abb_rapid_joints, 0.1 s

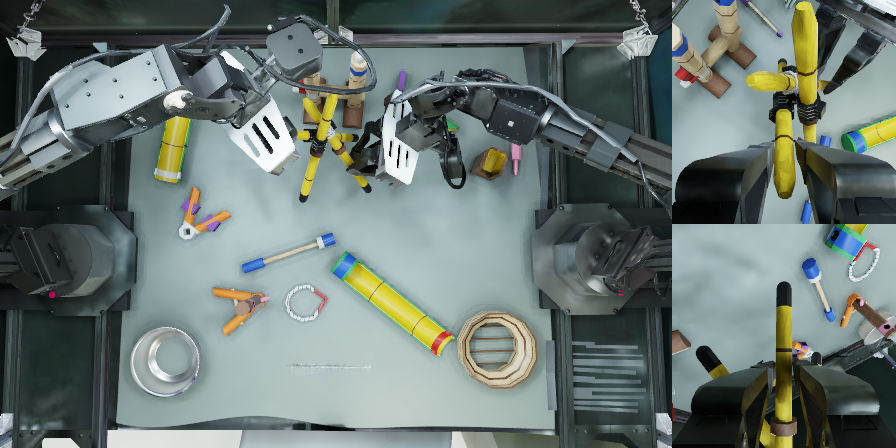R joints -35 6 15 42 54 143, 149 -32 163, -27 57 -78, -89 16 42, 12. L joints 26 2 -7 -8 73 -10, 169 64 265, 4 -39 -92, -81 -55 20, 13. Camera 3 -2 854, 7 0 -100, 0 -100 0
T_ROB_R: MoveAbsJ [-34.8,5.6,15.3,41.8,53.9,142.5], vmax, fine, tool0;
T_ROB_R: g_MoveTo 12.5;
T_ROB_L: MoveAbsJ [26.4,1.9,-6.5,-8.1,72.6,-10.0], vmax, fine, tool0;
T_ROB_L: g_MoveTo 12.6;

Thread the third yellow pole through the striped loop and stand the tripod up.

T_ROB_R: MoveAbsJ [-35.1,6.4,12.5,41.3,55.3,143.4], vmax, fine, tool0;
T_ROB_R: g_MoveTo 0.0;
T_ROB_L: g_MoveTo 0.0;
